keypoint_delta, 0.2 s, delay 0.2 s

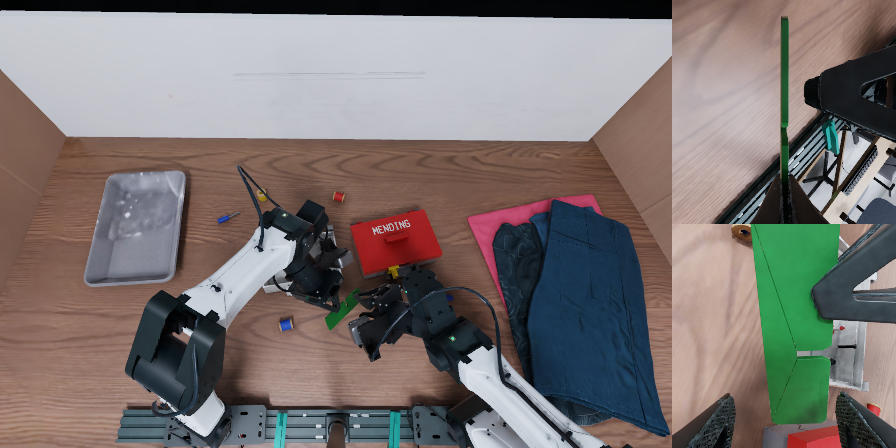R 64 751 183, -68 64 35, -29 -68 68, 47. L 8 733 176, 50 77 -39, 70 -63 -33, 2. Camera 876, 1 89 45, 100 -1 0

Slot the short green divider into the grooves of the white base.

R533484491475483492492480507 L497499502496509513501502510
